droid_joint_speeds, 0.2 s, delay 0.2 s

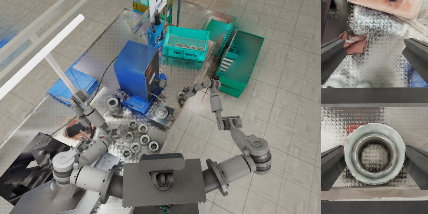R joints 145 -82 -73 -43 24 81 -58, 668 -196 17, 26 42 -87, 86 -51 0, 69. L joints 25 107 -132 -103 63 139 -45, 388 476 138, -3 -1 -100, 100 -1 -2, 74. Camera -142 -1 1390, 46 -1 -89, -6 -100 -2

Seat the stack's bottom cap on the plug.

[0.01, 0.00, 0.00, -0.04, 0.00, 0.04, 0.02, 0.15, 0.00, 0.00, 0.00, 0.00, 0.00, 0.00, 0.00, 0.00]
